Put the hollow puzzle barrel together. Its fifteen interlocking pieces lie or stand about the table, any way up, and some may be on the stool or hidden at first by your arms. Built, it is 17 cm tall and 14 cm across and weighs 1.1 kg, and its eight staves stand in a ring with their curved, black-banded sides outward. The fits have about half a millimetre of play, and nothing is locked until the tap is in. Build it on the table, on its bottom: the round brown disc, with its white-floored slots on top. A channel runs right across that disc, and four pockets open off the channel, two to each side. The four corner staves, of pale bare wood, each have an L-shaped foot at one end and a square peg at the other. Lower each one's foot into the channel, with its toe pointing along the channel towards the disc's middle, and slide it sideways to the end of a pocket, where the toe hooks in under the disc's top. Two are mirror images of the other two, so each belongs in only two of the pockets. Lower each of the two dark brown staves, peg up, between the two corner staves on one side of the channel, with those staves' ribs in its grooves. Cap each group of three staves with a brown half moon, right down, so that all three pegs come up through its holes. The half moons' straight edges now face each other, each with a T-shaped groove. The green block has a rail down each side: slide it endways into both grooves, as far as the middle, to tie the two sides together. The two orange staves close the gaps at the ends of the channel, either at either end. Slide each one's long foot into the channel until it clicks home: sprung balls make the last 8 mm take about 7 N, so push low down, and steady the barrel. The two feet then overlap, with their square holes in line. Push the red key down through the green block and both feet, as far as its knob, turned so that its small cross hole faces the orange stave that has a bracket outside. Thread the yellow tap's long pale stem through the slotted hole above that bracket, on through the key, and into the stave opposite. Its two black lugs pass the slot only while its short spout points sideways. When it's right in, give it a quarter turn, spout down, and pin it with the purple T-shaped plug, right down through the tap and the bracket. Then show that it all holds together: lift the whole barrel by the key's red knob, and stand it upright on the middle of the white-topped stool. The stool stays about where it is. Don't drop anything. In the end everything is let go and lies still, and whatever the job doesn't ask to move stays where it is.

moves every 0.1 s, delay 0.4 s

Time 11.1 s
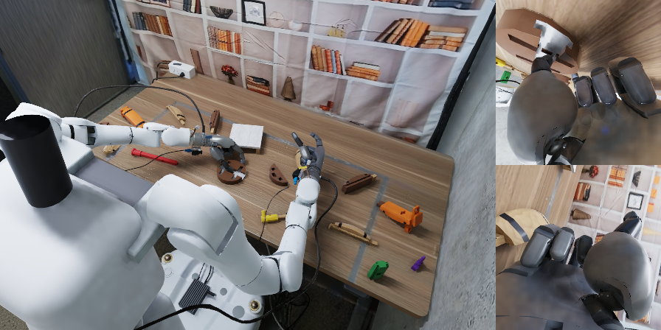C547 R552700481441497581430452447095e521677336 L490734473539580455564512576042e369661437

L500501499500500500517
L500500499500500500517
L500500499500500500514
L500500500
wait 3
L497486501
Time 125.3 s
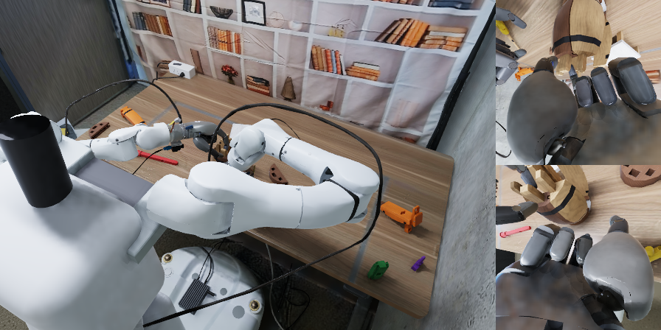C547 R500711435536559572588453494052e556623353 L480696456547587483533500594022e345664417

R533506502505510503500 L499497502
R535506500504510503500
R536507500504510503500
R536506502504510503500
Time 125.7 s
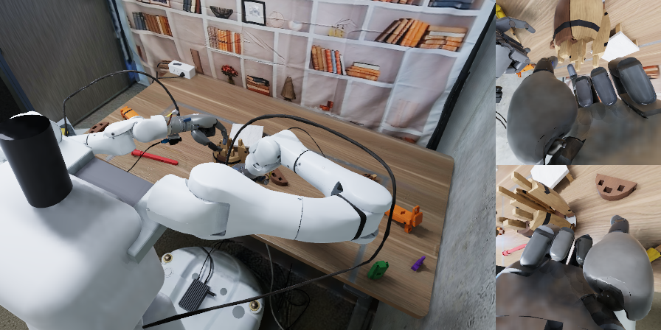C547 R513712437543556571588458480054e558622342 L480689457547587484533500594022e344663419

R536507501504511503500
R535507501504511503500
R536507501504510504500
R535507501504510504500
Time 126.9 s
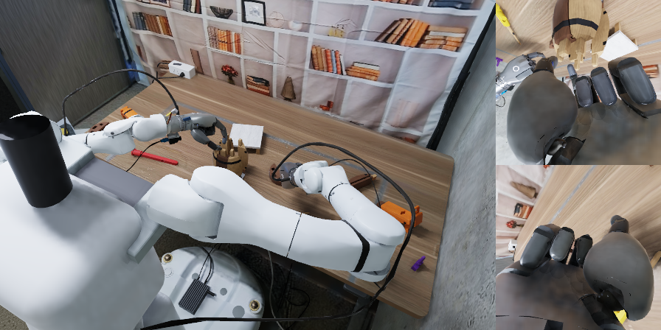C547 R556717441564550558574478437054e557621325 L480689457547587484533500594022e344663419

R533508501504510504500
R533507502504510503500
R530507502504509503500
R526506501503507502500
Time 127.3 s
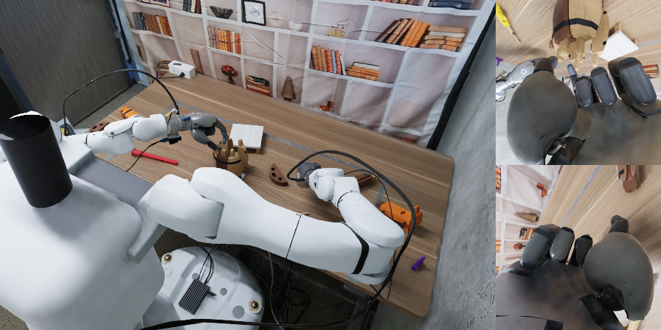C547 R570718443570549552565487425054e557622324 L480689457547587484533500594022e344663419

R520505501502505502500
R515504502502504502500
R512503502502504501500e498509501
R509503501501503501500e498508500
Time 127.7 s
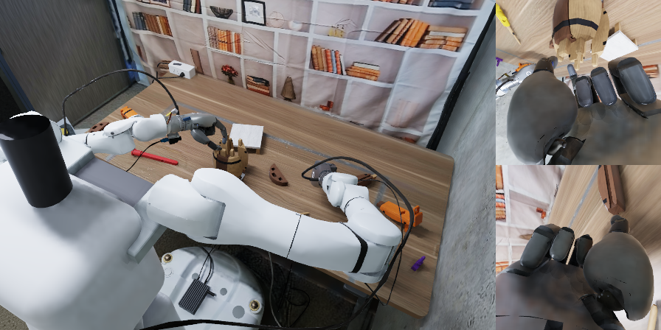C547 R585721444575549544553495415054e557625326 L480689457547587484533500594022e344663419

R507504501501503501500
R506504500
R505503501501502501500
R506502501
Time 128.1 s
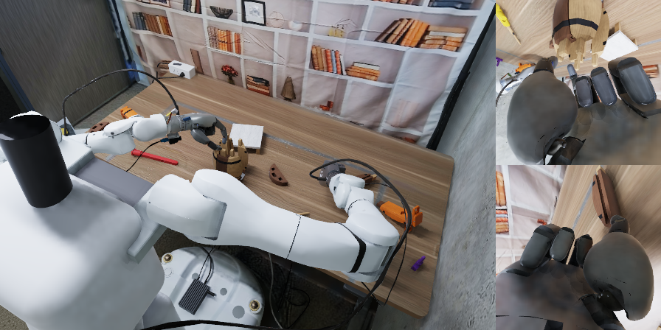C547 R590721445577549542549498413054e556627327 L480689457547587484533500594022e344663419

R505502501501502501500
R503502501
hold
R498501501
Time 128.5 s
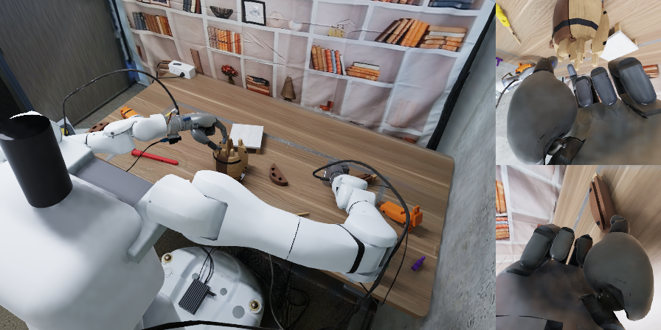C547 R594722445578549539545499411054e556628328 L480689457547587484533500594022e344663419

R498501500
R498501500
hold
hold
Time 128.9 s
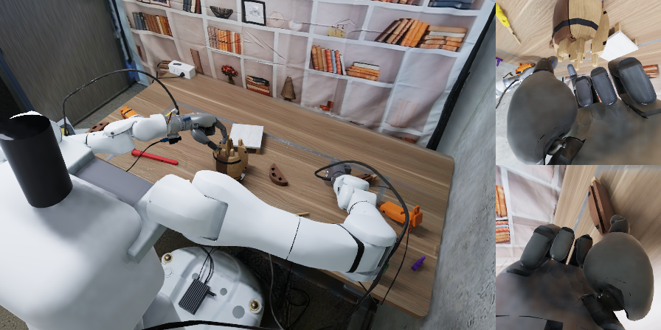C547 R595723445578549538544500410054e556629329 L480689457547587484533500594022e344663419

hold
R507505505
R515510509
R514507505
R515505504501501500500
R514506506
R513506505
R511505503
R511504503
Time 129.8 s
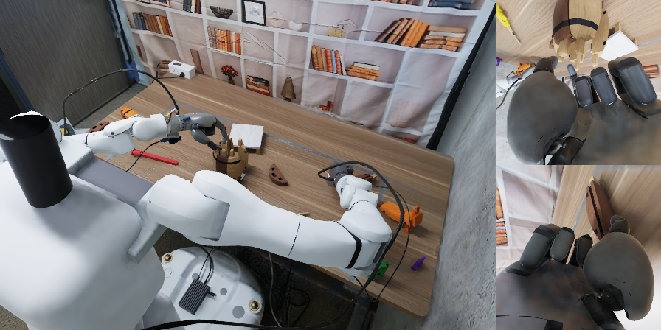C547 R599726447577550539544501410054e556632332 L480689457547587484533500594022e344663419

R510503504
R508502503
R507502503
R508503503
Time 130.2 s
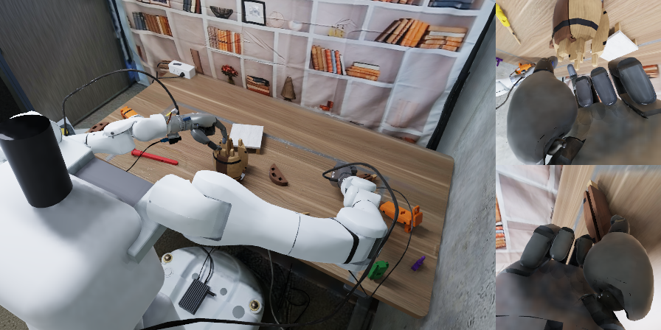C547 R602728449577550539544502410054e555634336 L480689457547587484533500594022e344663419

R507502502
R505501501500500499460
R503500500500500499460
R501499500500500500471
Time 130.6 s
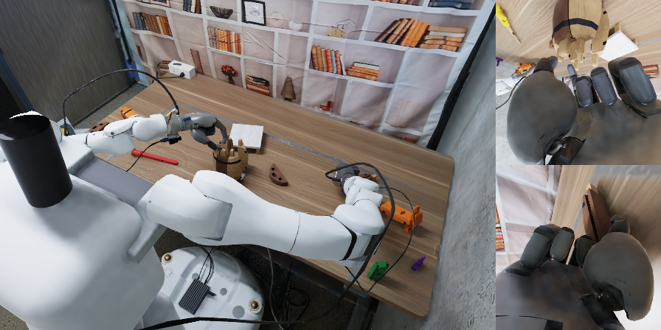C547 R605730450577550539544502410054e555636338 L480689457547587484533500594022e344663419

R501499500500500500472
R501500500500500500472
hold
hold
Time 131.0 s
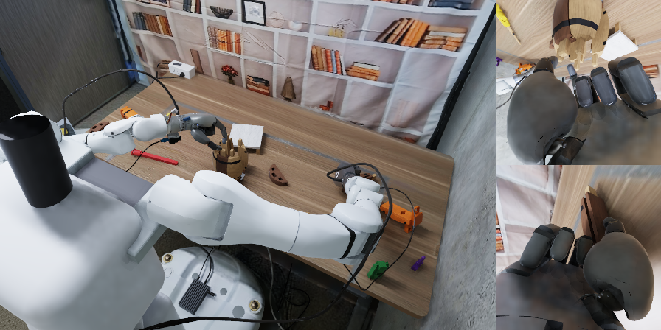C547 R606730451578550539544502410031e554636340 L480689457547587484533500594022e344663419

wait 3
R500486500 L501492503498500500500
R500472500 L501484506496499501500
R495464504499499494490 L509478513495497500500
R487464508498498488490 L518478514493497499500
R475472510497496485490 L526480516491497499500
R471478510497495483490 L530481518489497500500
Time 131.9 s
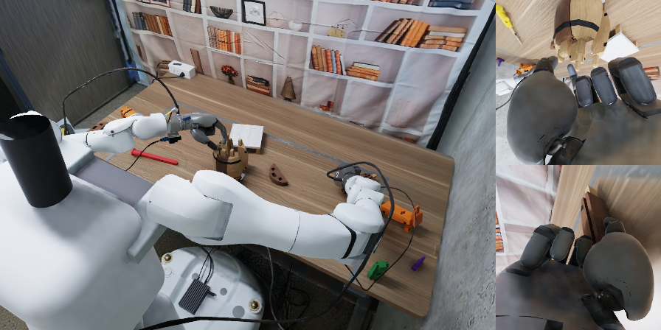C547 R606727450577550538544501410031e555634338 L479688458545587481533504594022e347663421

R471483509497495483490 L533480519489496500509
R472484509496495484490 L534480520489496500509
R482489506498497490490 L523485512493498499500
R482487507498497490490 L523486513493498499500
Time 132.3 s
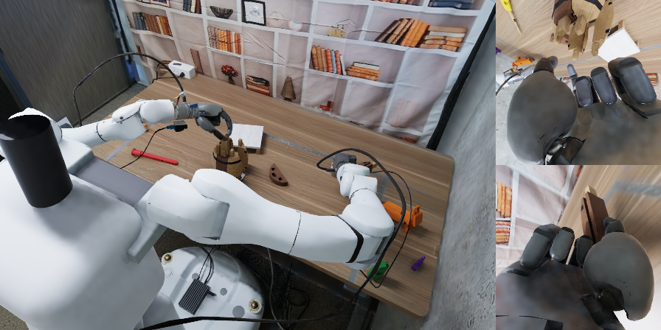C547 R602716452585537539545490411031e557629334 L486682462546584473529515595022e356664427

R480485506497496485490 L527487514489497501500
R481488507498496490490 L521488512493497500500
R480489507498497490490 L522485513494497500500
R481485506497497485490 L527488514489497501500
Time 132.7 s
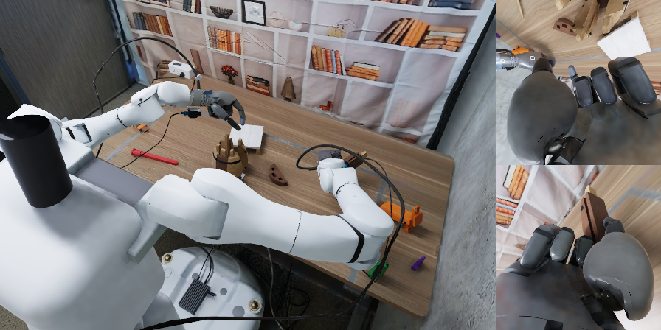C547 R593710454589519541545475414031e557628333 L497676469547579462525530592030e372662437

R481489507498497490490 L522488512493498500500
R480488507498497490490 L522486513493497500500
R481484506497497485490 L526488514489496501500
R482489507498496490490 L521489511493497500500
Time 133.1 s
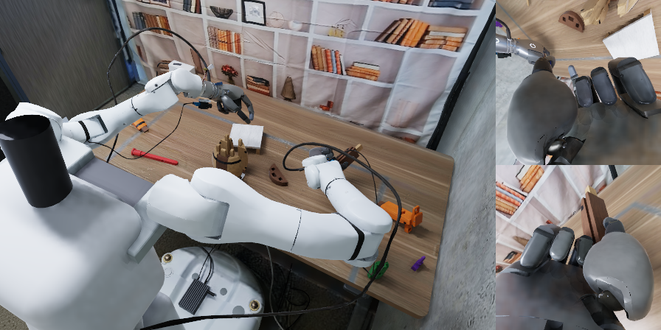C547 R586705456589504545543462418031e557628335 L506673474548574453520543588030e384658442

R480489508498496490490 L522487512493497500500
R481485506497497485490 L527487514489497500500
R481489507499497490490e497509510 L520488511492498500500
R481488507498497490490e496510510 L521486513493497500500
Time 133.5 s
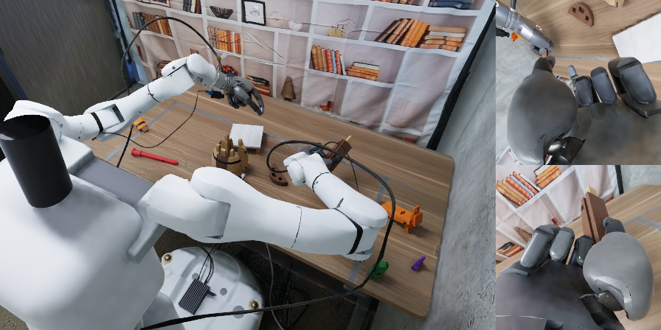C547 R580701458588493548540454421031e557629339 L513669478550569448517552584030e395653445

R481485505497497485490 L527487515489497501500
R481490506498497490490 L520488510493498500500
R481491506498497490490 L519487512494497500500
R480485506497497484490 L524488513490497501500
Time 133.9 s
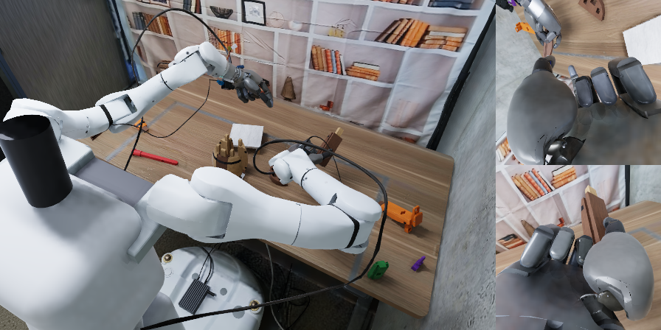C547 R574695460583479552533444424031e555632344 L522665483552562441513563577030e407645447

R473482509496495482490 L527486513489497501500
R472482509496495483490 L525484514491497500500
R474481508497495482490 L514489508495498500500
R475482509497496483490 L505494503
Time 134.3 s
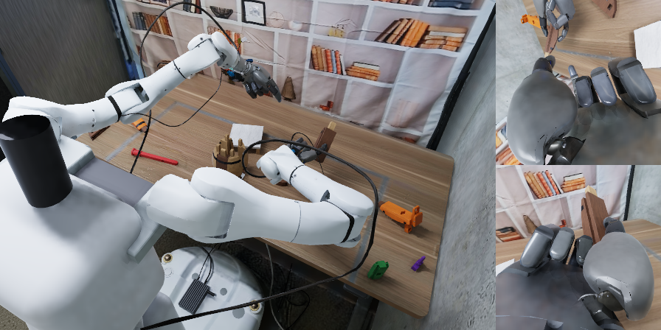C547 R567691462577468555526436427031e554635349 L530662487553555436510571570030e416636447

R483490506498497490490 L501498500
R487491505498498491490e496495516 L501500498
R489489503498498489490e496494517 L502500498
R487488506499497490490 L501500498
